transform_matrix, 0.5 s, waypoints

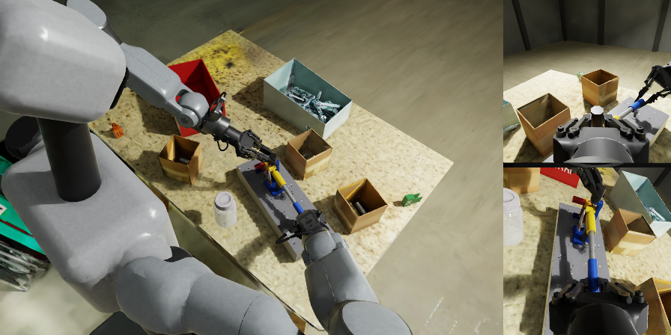R 450 -190 104, 48 55 -69, 88 -30 37, 19. L 496 -23 174, 44 -77 -45, -87 -50 0, 22. Camera -48 -480 1045, 43 44 -79, 71 -70 0
right matrix: -0.001 0.879 0.477 0.450 0.783 -0.295 0.547 -0.190 0.622 0.374 -0.688 0.104; gripper: 0.019
left matrix: 0.229 -0.867 0.443 0.496 -0.393 -0.499 -0.773 -0.023 0.891 0.003 -0.455 0.174; gripper: 0.022

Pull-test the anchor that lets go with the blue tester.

right matrix: 0.054 0.920 0.389 0.450 0.959 -0.156 0.237 -0.187 0.278 0.360 -0.890 0.171; gripper: 0.000
left gripper: 0.000
